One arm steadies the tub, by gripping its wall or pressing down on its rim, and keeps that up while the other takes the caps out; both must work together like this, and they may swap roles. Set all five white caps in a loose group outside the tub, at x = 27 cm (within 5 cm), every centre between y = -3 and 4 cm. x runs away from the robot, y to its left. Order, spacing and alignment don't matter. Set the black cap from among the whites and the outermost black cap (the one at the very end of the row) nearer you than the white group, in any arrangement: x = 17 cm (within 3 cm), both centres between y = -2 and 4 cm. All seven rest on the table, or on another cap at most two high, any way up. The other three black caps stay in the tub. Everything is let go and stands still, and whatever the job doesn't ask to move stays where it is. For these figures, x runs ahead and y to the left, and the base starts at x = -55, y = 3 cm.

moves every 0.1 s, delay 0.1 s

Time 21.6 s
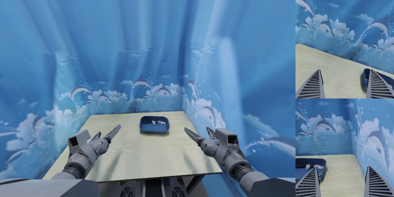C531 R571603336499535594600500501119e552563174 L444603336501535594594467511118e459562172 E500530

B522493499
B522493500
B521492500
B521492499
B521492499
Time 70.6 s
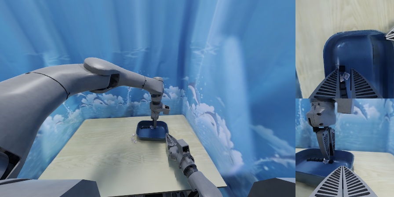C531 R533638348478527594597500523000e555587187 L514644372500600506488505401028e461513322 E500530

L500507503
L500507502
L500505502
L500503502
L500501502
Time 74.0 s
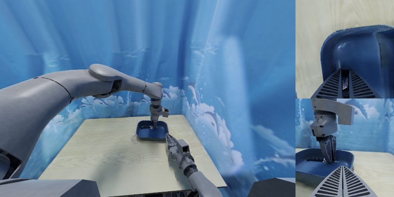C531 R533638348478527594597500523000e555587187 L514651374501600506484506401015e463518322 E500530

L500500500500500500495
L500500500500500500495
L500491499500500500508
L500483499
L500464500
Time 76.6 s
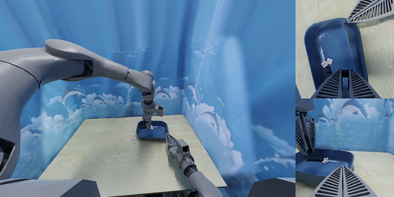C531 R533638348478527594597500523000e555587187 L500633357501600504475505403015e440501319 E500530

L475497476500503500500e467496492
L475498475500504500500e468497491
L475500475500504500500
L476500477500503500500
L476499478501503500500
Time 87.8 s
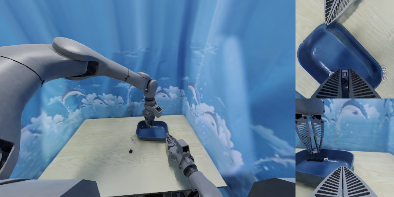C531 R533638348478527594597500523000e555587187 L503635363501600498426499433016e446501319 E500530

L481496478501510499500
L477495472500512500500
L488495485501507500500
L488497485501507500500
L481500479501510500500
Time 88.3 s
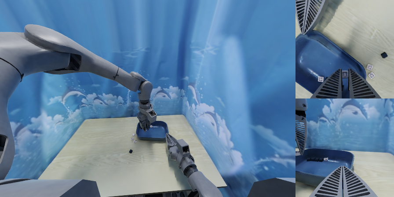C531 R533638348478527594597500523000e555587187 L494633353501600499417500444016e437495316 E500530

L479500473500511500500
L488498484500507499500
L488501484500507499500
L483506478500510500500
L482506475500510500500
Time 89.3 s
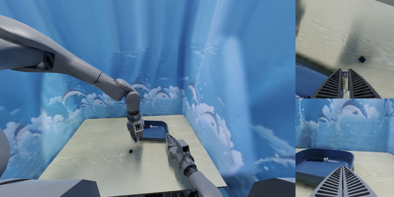C531 R533638348478527594597500523000e555587187 L482639336501600498406500465016e425493312 E500530

L499512500
L499510501e498510504
L500509502e498510504
L500508501
L500507502
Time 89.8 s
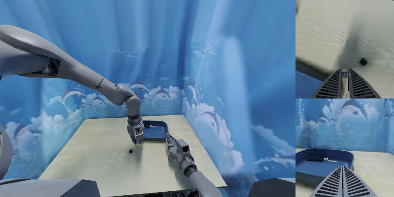C531 R533638348478527594597500523000e555587187 L481645336501600498406500465016e426497314 E500530

L500506503
L500506503
L500505502
L500503502
L500502502
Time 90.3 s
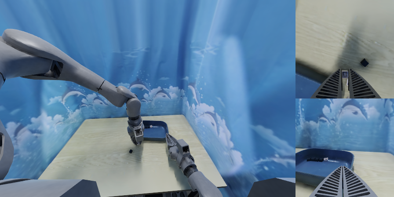C531 R533638348478527594597500523000e555587187 L481647336501600498406500465016e426498315 E500530

L499501502
L499501502
L500501502
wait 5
L500503501
L500506501501501501500
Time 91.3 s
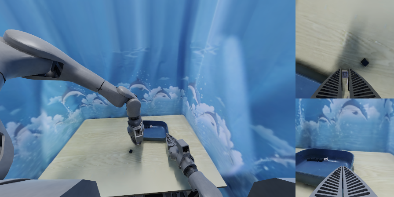C531 R533638348478527594597500523000e555587187 L481647336501600499406500465016e426499315 E500530

L500507500
L500507499
L500506498
L500505499
L500504499
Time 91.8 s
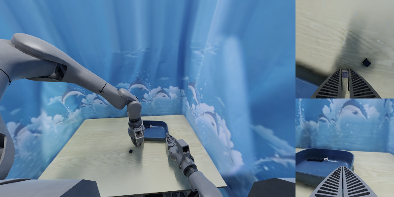C531 R533638348478527594597500523000e555587187 L482650336500600500406500466016e428500316 E500530

L499503500
L499502500499500500514
L500501500499500500505
L501500498
L501499497
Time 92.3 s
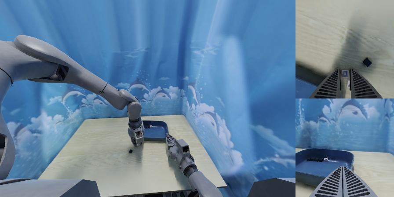C531 R533638348478527594597500523000e555587187 L481651337500600500406500466023e428501316 E500530

L500499497
L501499498
L501500498
L500494499
L500488499
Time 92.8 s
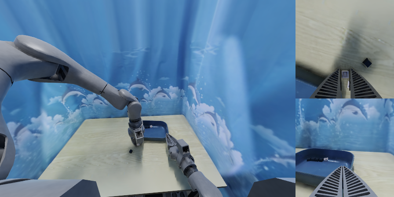C531 R533638348478527594597500523000e555587187 L481651337500600499406499466022e427500316 E500530

L500468501
L500450501
L504456509502493499507
L507471515502486498507e488491491
L507487517502483498505e493502498
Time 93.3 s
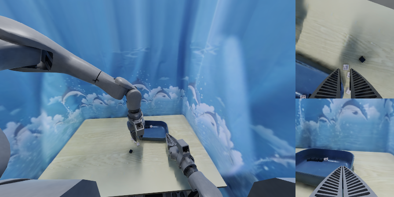C531 R533638348478527594597500523000e555587187 L483635337501600499408500460025e424492311 E500530

L507497516501481499500
L508500516501480499500
L509500518502480499500
L509501517502481499500
L508501517501481498500e503512507
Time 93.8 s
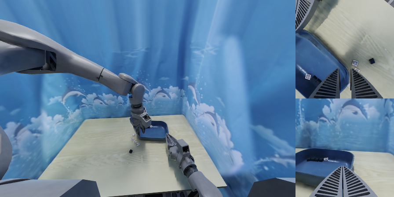C531 R533638348478527594597500523000e555587187 L488632345503600502427504432027e424494312 E500530

L508502517501481498500e502513507
L507503517501480499500
L507504516501480499500
L507504516501480499500
L507504516501481499500
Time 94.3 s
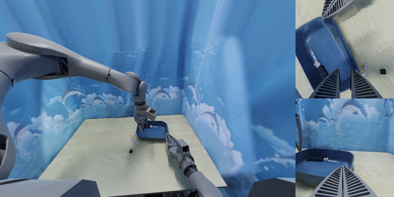C531 R533638348478527594597500523000e555587187 L493631353506600505455507411027e427499315 E500530

L507504516501481499500
L507505515501480499500
L506506515501480500500
L506506514500481500500
L507506514500481499500
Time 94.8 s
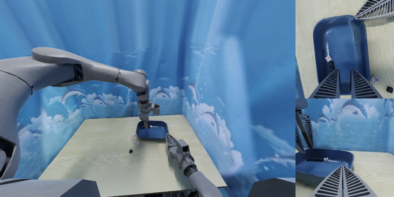C531 R533638348478527594597500523000e555587187 L498632362506599510488510401027e432506319 E500530

L507507514501481499500
L505509513500481500500
L505513513500480500500
L507516514500480499500e522513505
L504518511500488500500
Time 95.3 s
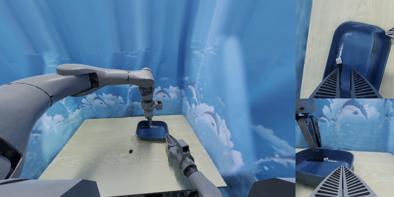C531 R533638348478527594597500523000e555587187 L503635370505599513523512403027e438516322 E500530

L501517510501495500500
L502516505
L501514504500498500500e512495500
L500511505e513491500
L502502510
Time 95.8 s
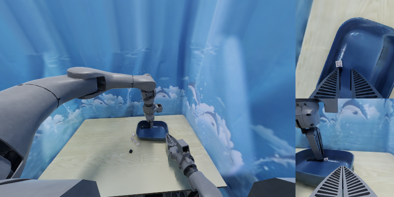C531 R533638348478527594597500523000e555587187 L504643372504599513531511406027e444518323 E500530

L502502506501499500500
L500505503
L500507503500498500500e511491499
L500507503e513489499
L503498510
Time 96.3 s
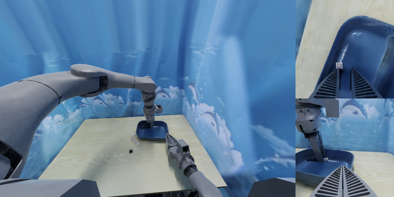C531 R533638348478527594597500523000e555587187 L504647373504599513533510406027e448517323 E500530

L501498505
hold
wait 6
L498502502500497501496
L497504504501494501500
L498506501500496501500
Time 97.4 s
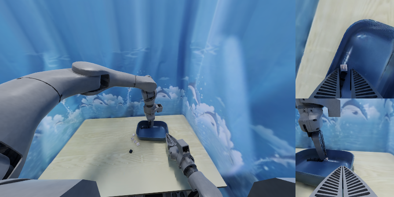C531 R533638348478527594597500523000e555587187 L504646376504599515536513408026e450515323 E500530

L499508499e510496499
L500507499e511493499
L504502504
L503503502
L501505500
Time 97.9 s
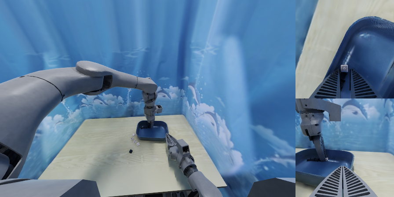C531 R533638348478527594597500523000e555587187 L504649376502599515538513409024e454515323 E500530

L500504500
L500502500e506493499
L503502499499500499500e510492498
L507499500497500498500
L507499500497500498500
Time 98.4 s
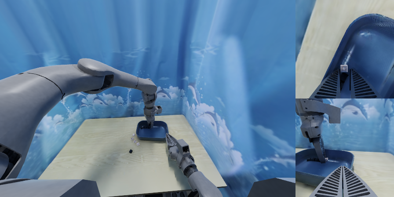C531 R533638348478527594597500523000e555587187 L504651376503599513539511408024e456514322 E500530

L506500501498501499500
L505501499497501499500
L505501499497501499500
L503501500
hold
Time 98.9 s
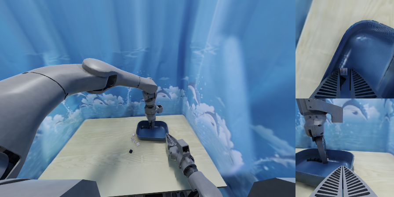C531 R533638348478527594597500523000e555587187 L507651375505600507538505408024e459514322 E500530

hold
hold
hold
hold
L500500500500500500495
L500500500500500500495
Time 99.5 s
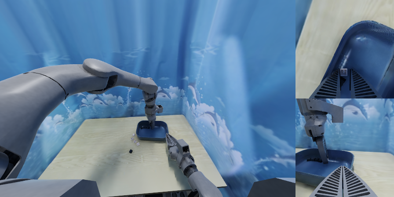C531 R533638348478527594597500523000e555587187 L507651375505600507538505408023e460514322 E500530

L500500500500500500495
L500500500500500500495
L500500500500500500495
L500500500500500500495
L500500500500500500495
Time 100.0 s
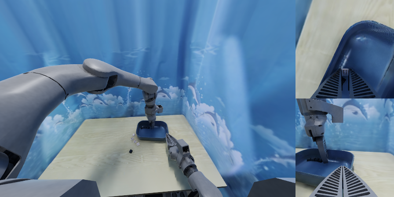C531 R533638348478527594597500523000e555587187 L507651375505600507538505408016e460514322 E500530

L500500500500500500495
L500491500500500500508
L500483500
L500465500
L500451499
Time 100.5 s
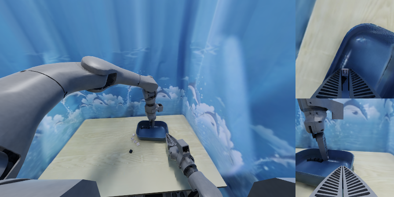C531 R533638348478527594597500523000e555587187 L507646375505600508538505408016e459512322 E500530

L499465501
L498487501
L499499498
L499500497
L499500497
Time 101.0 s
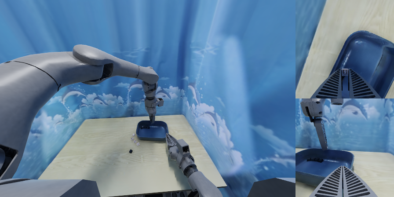C531 R533638348478527594597500523000e555587187 L507636376506600508538505408016e457505320 E500530

hold
hold
hold
L489498489500501500500
L479495479499502500500
L475493477499502500500
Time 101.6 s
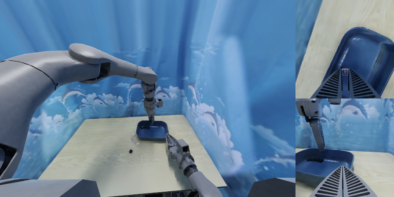C531 R533638348478527594597500523000e555587187 L504636372505600507537505407016e454503320 E500530

L474493478500503500500
L473494477500503500500e472482492
L474495477499502500500e475482490
L478493480500503499500
L477495479500503500500
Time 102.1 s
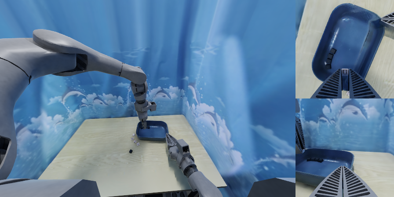C531 R533638348478527594597500523000e555587187 L491633359505600505532503405016e438496317 E500530

L476497479500503500500
L475499479500503500500
L475500479500503500500
L476500479
L477503479500503499500
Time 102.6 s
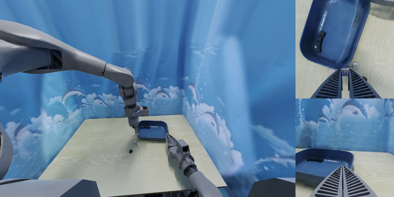C531 R533638348478527594597500523000e555587187 L477633346504600503527501404016e425493312 E500530

L477505479500503500500e478496487
L480506480500502500500e482496488
L491514492
L499522500
L501524500
